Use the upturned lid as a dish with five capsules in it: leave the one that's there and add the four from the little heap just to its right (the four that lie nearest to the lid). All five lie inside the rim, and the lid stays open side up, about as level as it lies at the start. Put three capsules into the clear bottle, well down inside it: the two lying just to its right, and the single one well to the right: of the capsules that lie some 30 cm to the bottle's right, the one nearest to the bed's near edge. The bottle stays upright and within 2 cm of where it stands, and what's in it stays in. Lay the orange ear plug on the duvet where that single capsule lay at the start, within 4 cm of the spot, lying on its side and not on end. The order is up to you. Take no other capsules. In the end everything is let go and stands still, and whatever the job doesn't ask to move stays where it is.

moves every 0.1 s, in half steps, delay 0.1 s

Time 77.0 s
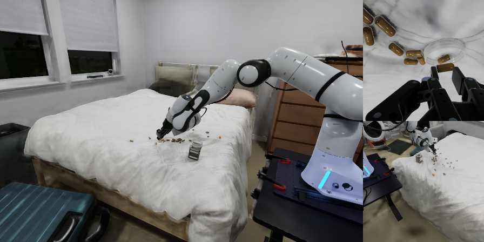C519 R470623515455584530438495421026e578509443

R503494499
R501494498
R501494498
R501494498
R501494498
R501494498
R503500499
R503506499
R504512501
R502516501
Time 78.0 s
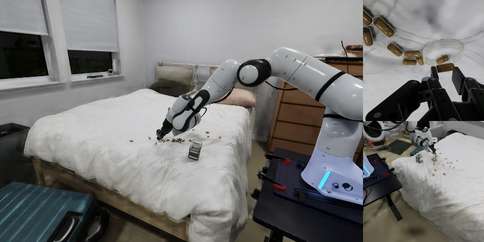C519 R470623514455584530439495421026e578509443

R501512503500500500514
R499510504500500500508
R498508506502500501508
R498508506
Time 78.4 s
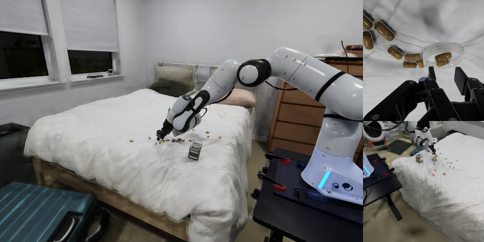C519 R471624514455584530439495421033e578509443

R498508506
R498508506
R498508506
R498508506
R498508506
